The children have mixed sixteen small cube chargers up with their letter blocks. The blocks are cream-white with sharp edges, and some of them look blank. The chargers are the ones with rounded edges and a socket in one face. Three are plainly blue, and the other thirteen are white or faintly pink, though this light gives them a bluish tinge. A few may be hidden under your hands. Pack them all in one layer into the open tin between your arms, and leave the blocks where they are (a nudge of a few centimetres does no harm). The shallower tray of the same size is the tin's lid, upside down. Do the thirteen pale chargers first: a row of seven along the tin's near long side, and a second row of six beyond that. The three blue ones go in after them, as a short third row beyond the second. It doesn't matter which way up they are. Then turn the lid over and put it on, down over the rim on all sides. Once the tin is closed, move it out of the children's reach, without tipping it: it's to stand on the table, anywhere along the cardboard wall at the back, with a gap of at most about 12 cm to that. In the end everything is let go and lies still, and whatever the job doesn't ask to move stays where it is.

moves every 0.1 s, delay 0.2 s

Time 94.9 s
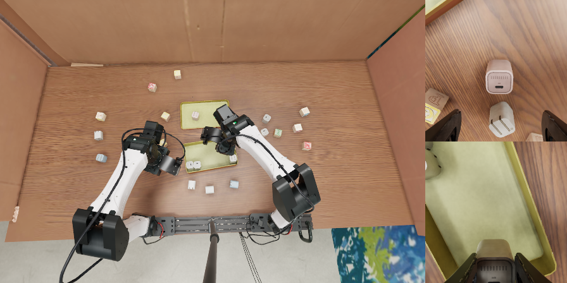C573 R510713309478598501520504598029 L449713290499600500466500406058

R496485480503480505493 L500504499
R496486486503482505493 L501502499
R496487492504485505490
R497489495504487505490
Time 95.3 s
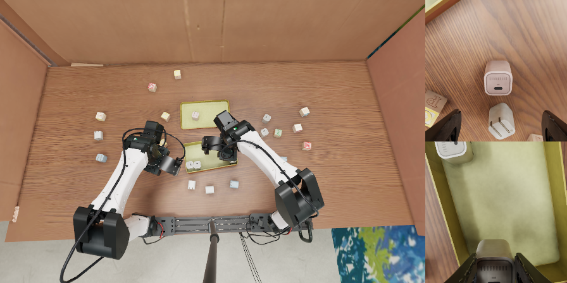C573 R511714303478598496504505600029 L449714290498600499465498406058

R498490496503488505490
R498490498503489505490
R498491499503489505490
R498491499503490505490
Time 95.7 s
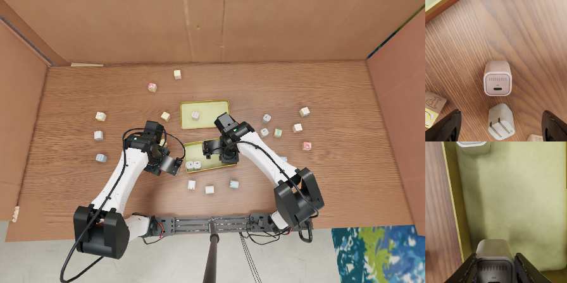C573 R512716301479598494494505600029 L449714290498600499465498406058

R497490501503493505490
R497488502503495505490
R496487503503497505490
R496487503502498505490
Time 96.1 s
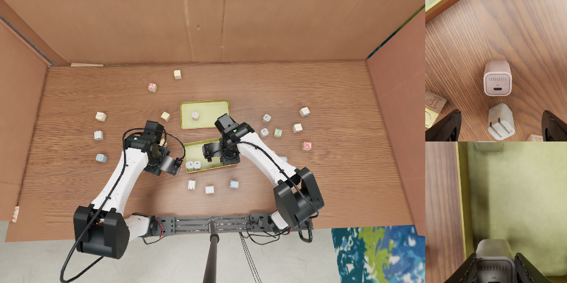C573 R512717300480598492486505599029 L449714290498600499465498406058

R496488503502498505490
R496488503502499504490
R497488503503499503490
R497489503503500503490
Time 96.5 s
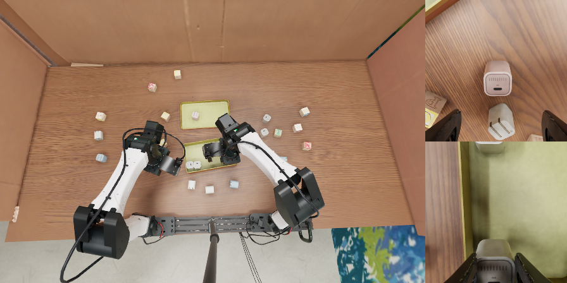C573 R512717300478597491484505599029 L449714290498600499465498406058

R498491503502500502490
R499495503
R499498503
R499498503
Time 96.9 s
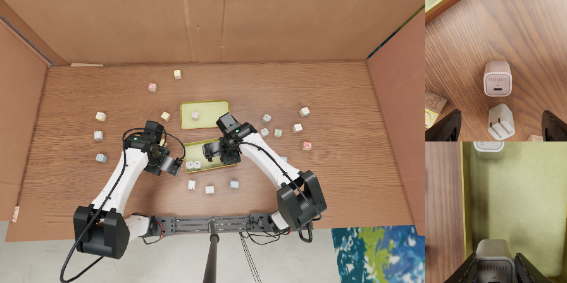C573 R511714300475597493483503599030 L449714290499600499465498406058

hold
hold
hold
hold
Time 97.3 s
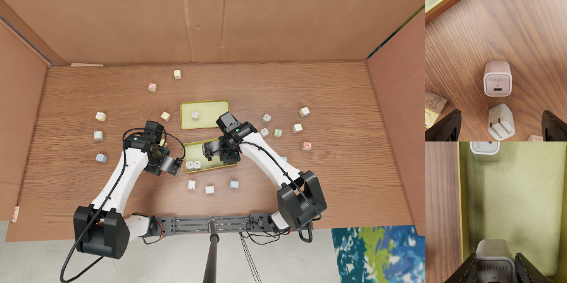C573 R511714301475597494483502599030 L449714290499600499465498406058

hold
R500513500
R499524501
R500532498 L500515500500498500500
R504539491496501497490 L500530500500497500500
R506533489495501496490 L500528498499497501500
R505527490495500497490 L499527496
